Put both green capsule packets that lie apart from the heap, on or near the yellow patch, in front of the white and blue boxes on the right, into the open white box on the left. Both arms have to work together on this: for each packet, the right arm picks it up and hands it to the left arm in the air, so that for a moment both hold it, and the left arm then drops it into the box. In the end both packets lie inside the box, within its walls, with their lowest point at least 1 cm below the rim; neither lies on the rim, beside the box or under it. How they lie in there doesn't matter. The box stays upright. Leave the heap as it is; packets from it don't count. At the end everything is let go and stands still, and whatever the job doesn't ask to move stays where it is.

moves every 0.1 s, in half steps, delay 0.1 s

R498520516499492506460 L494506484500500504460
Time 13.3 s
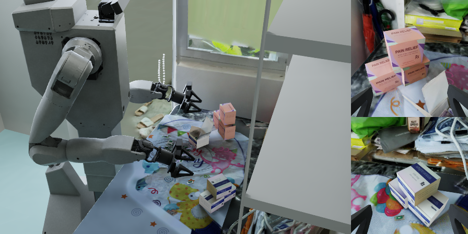C534 R517782576593535493491504400089e360775597 L531783695593535491490500400089e371775706

R493540533495486513460 L493508471501500510460
R490558543492478519460 L490512459501498514460
R488562543492476521479 L489508453501498514474
R491550533492482517495 L492506465501498510490e506502497
R493550531492478517500 L495504466501498512500e512504501
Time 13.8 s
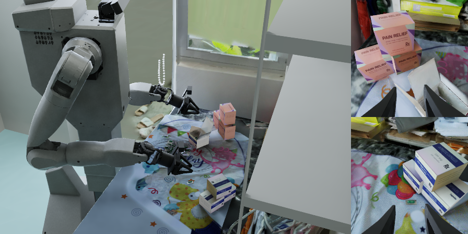C534 R516793585588547505506500400034e360774589 L527788688589545493492499400031e371775702

R492556539492472521500 L492508463502498516500
R493558531489470525500 L492506463502498518500
R496552519487470526500 L494504464502498518500
R498542516488470523500 L495502466502498518500e523510486
R499538512488470521500 L497500470502498516500e525510493
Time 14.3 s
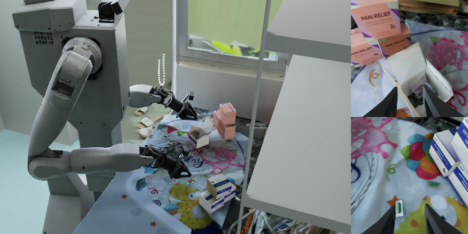C534 R513808594571566523533498406034e366775572 L524792678580560496496500400030e374776697

R502522504491482513500 L502496482501500508500
R502518502491482515500 L501498488501498508500
R501520506494480517500 L499502488501496512500
R499520506493480515500 L499500486501498510500e521508506
R507510493491484511500 L504494483e518508522
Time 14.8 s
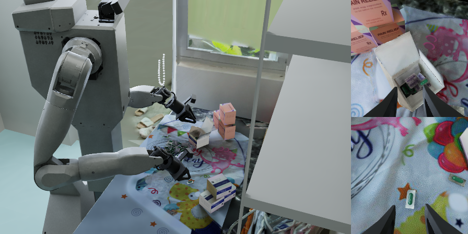C534 R512814596556577531550499413034e376774557 L523793674573568499499499400030e377777694

R502512500493484513500 L503498486
R501514506495482513500 L502500500
R504510496495490507500 L500500496
R504508496496496502500 L499500494e509504527
R500512502 L499502490e509504533
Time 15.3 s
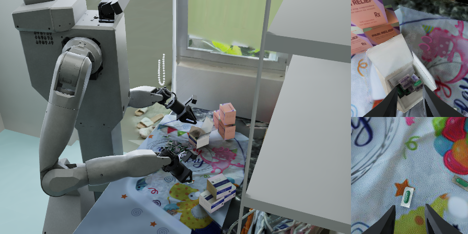C534 R514816594547582533558499419034e383772547 L523793672573568499499499400030e379778695

R497514508500498502500 L499502488
R495510509e504498496
R499504506 L502496504
L504496502
L504496502
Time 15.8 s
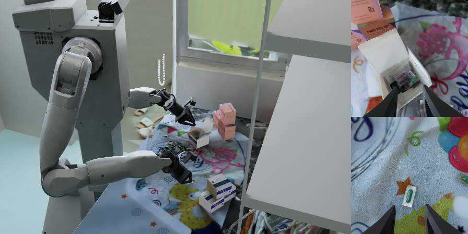C534 R512819596544583534559501420034e384771547 L522794670573569497497499400030e379778698

hold
hold
hold
R503506508500514500500
R503512512500528500500
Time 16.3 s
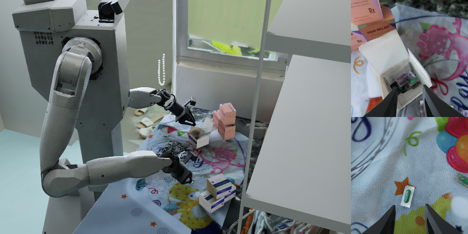C534 R513818595545583532558500419034e384772549 L522794670573568497497499400030e379778698

R503514526504534500500
R495518531504532502500
R496512523504522502500
R499508508502510504500e524478423
R498510498e532472398
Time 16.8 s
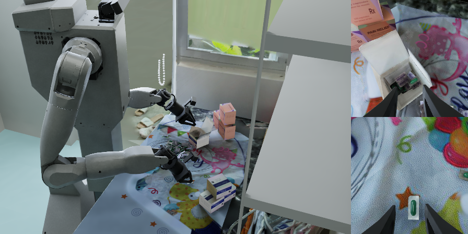C534 R514821600553582523538501407034e379777564 L522794670573568497497499400030e379778698

R503508486e533474406
R504508477494500501500e522482439
R502508484
R500508500
R497508506
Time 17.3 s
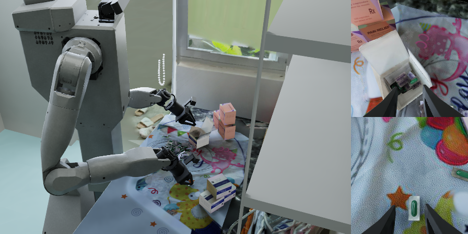C534 R515823597553583520537499407034e384773551 L522794670573568497497499400030e379778698

R498506502e508494483
R500504502500500500466e506494483
R496504502500498502466
R499504494498500500480
R499504494498500500492
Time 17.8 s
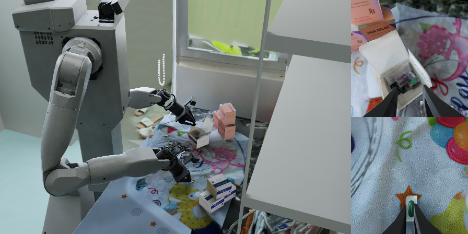C534 R514823599552582522538501407009e384773549 L522794670573568497497499400030e379778698

R500504496498500500492
R500502496500500500492
R500504496
hold
hold
hold
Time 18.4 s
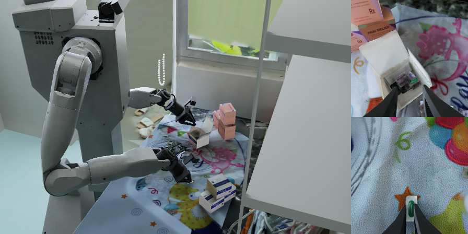C534 R515823599553582522538501407009e384773549 L522794670573568497497499400030e379778699

hold
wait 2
R500482504500498500492 L503496492498510500500
R501466508502494500492 L506490483498520498500
R507446525508482495492 L509486475496532496500
R514432541513472489492e538466424 L511484471495538494500
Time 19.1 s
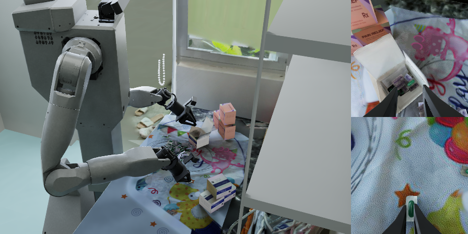C534 R513821600550583525542502409009e387771545 L523792667573567487486497401030e383778707

R523428548514466484492e554462416 L511484471495542494500e560498633
R525430548514466484492 L511486475495540494500e569490638
R527436547513468487492 L511488471495544492500e575482641
R524442554515468486492e561472451 L509488471495548492500e581472642
R520448556515466486492e562472455 L509492473495550492500e587464640
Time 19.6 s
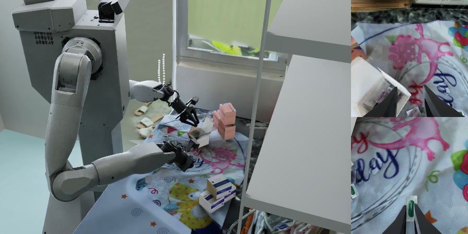C534 R517808611548574547564507423009e396765533 L525789661570563465459494409030e393777729

R521452544515466486492 L507492475493554493500e592456635
R526456534513468487492 L507494475493554493500e596450629
R522460540515468486492 L508494479495554492500e599446618
R516466541515468486492 L508496481495554492500e597444603
R516468537515468486492 L509496485495552490500e591448585
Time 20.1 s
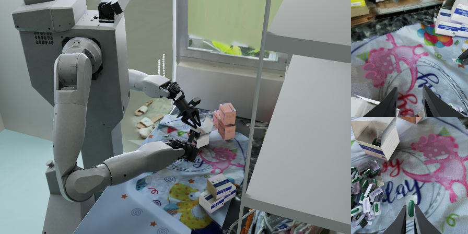C534 R520799623538562569584509446009e409760526 L526787653555556438429491430030e410770752

R513470531515468486492 L511498491495548490500e583454566
R513472529515468486492 L512500495497540492500
R511474527515468488492 L509500493497538494500
R511476529515468488492 L505500487495540494500
R513476527515470488492 L507498489493540493500
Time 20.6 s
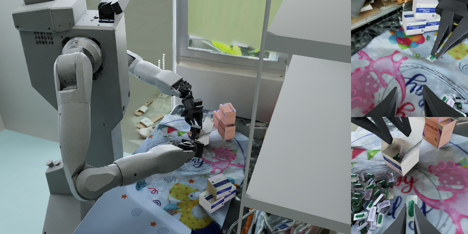C534 R522795629521550584596505472009e418758525 L525787649528550418407493464030e428761765

R509476529515470488492 L509500493493538493500
R507478527509480491492 L510502495495536492500
R509480525504492496492 L507502493495534494500
R502484520 L507498493498522496500
R498486520 L507498493498522496500
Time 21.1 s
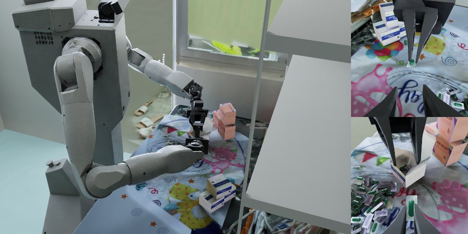C534 R524792633510543590599501488009e426759528 L525788646503544410400497495030e440758765

R498486522 L501500492496528496500
R500486520 L497504492496520498500
R500486518 L509498493
R500486518 L501498490
R498488516 L497502490
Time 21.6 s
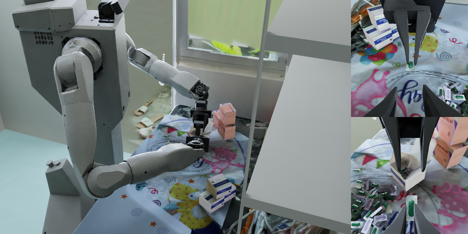C534 R525791635510543590599501488009e427759529 L527788646492542410400500509030e446757763

R495488515 L497500494
R495490513 L498500496
R497492510
R497492510
R497492510 L498502496
R497494508
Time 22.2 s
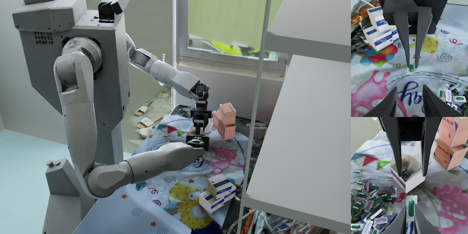C534 R525790636510543590599501489009e427759529 L527787645492542410400500509030e447758763

R498496504
hold
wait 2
L497504490500502500500
L494506483
L494508479500502502500
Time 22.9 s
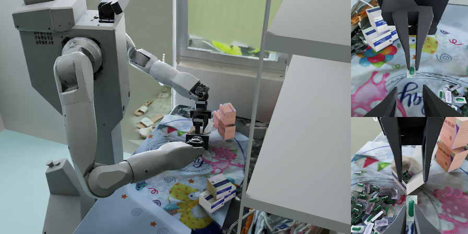C534 R524790637509543590599501489009e427760530 L526788644491542410400500510030e447758762

L496506482
L501504492
L503502492
L501504490
L501506488
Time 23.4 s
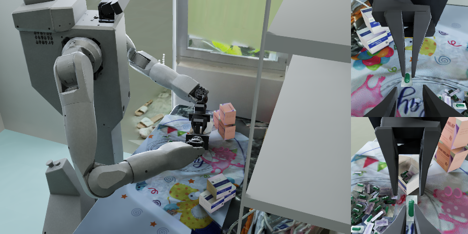C534 R524790637509543590599501489009e428760530 L524790640490542410401500511030e447760760

L499504490500502500492
L501504494500500500492
L504500498500500500473
L502498500500500500478
L498498500500502500488
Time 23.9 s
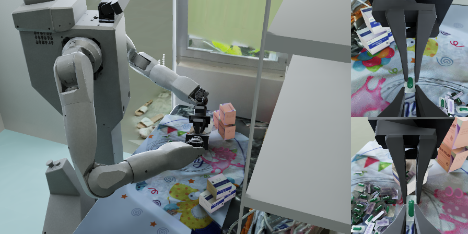C534 R524790637509543590599501490009e427760530 L525791639491542410401500510012e447761758

L498500500500502500488
L498500500500502502488
hold
hold
hold
hold
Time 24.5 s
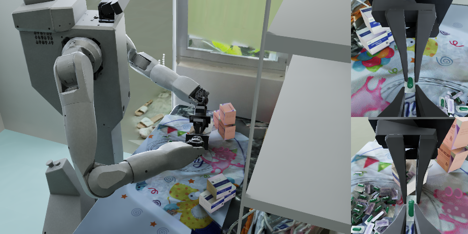C534 R524790637509543590599501489009e427760529 L525791639490542410401500511012e447761758

R500500498500500500518
R500500498500500500518
R500496480494500499516 L501496512502494500490
R496494464490498499500 L508492523502486500490
R498500438476498498500 L508490537504474504490
R502508421464498498500 L505500552509464509490
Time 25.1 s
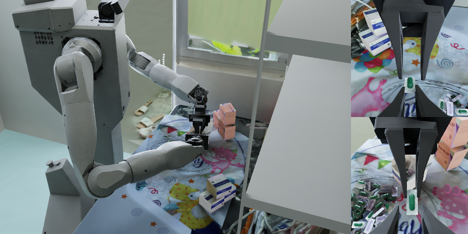C534 R524790632510549587599499489026e428756526 L526788640496542409400499503012e444760760

R504514419458496498500 L502510554511462511490
R502520423458496498500 L495510549511462511490
R505526427460496498500 L496508543511462509490
R505528427460496498500 L496508539509462509490
R507530429460498498500 L496510535509462509490
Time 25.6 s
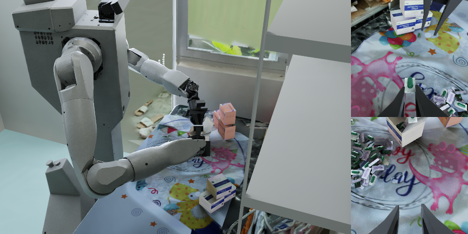C534 R525795615509574566600494493026e431748518 L527789651520550416404492472012e433759766

R507528433460498498500 L498512534509462509490
R506528443460496498500 L495508529509462509490
R507528447460496498500 L497508526509460509490
R509524455460498498500 L494508519507462509490
R508522457460498498500e527492505 L494510519507462511490
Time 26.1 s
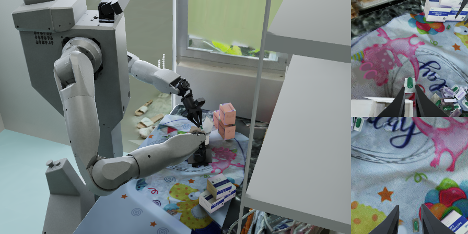C534 R526804600510593536599490498026e436741514 L528792660542560433420490440012e420762764

R508520463460498498500e529496509 L496508519507462511490
R507522471462498498500 L498504516507460509490
R502522482462498498500 L497504512507460507490e460532442
R508516479462498498500 L497506510505462510490e466530441
R512512481462498498500 L495506511507464509490
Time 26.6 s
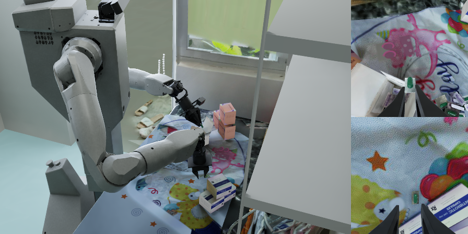C534 R527811590512599500599488503026e444739516 L528794665556569454446488416012e408771750

R514510482461498496500 L506502521511460507490
R513510489463498496500e539506530 L501502508507460507490e500518458
R509510491466498498500e536510535 L494506501505464510490
R508512495480500500500 L508500519509460507490
R494520499492500503500 L511496513507462505490e494526420
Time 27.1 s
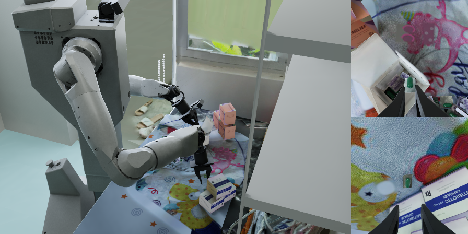C534 R530814585516594468599487509026e453739521 L527797671561577482478495403012e404776738

R502508496 L502500496501478506490
R499510492 L500502502505476506490
R499514490e483522508 L503506510504472504490
R499510492e481524508 L503504508502478500490
R490512497 L500502496498490500490
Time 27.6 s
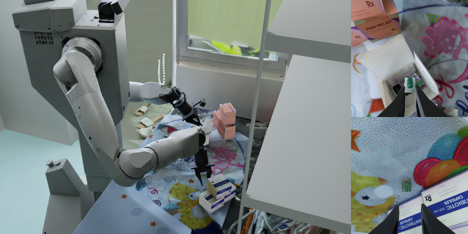C534 R532815584517593466599485509026e453740523 L529796672561579500502498400012e403781722

R480512504501500508500 L494506499
R490504505 L499504508
R494504503 L501502510
R496502502 L501500510
L501500508
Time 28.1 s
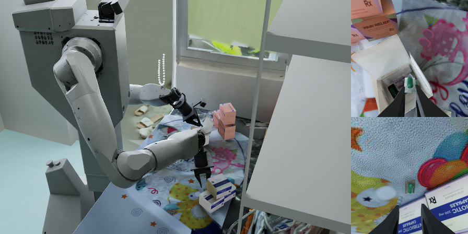C534 R530817584515593466599487509026e452742523 L528796670561579500504497400012e401782715

L500500504
hold
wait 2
R503518494498498498500 L496530504503486494490
R505534487 L495560507507472487490
R505528489 L488558501505480493490e457498452
